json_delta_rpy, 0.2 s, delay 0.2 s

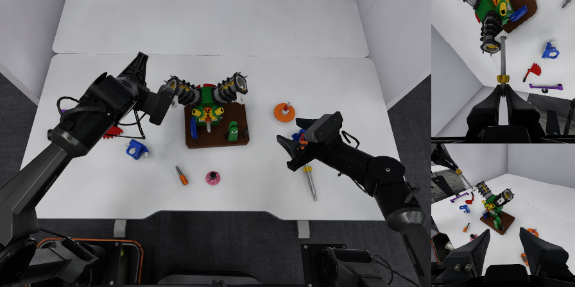R 291 -184 236, 65 58 -49, 67 -74 0, 60. L 371 188 290, 62 12 -78, -73 45 -51, 10. Camera -1 3 849, 39 -1 -92, 1 -100 2

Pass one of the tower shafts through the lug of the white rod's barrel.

{"left": {"position": {"x": 0.5, "y": -2.5, "z": -2.1}, "grip": 0.00}}
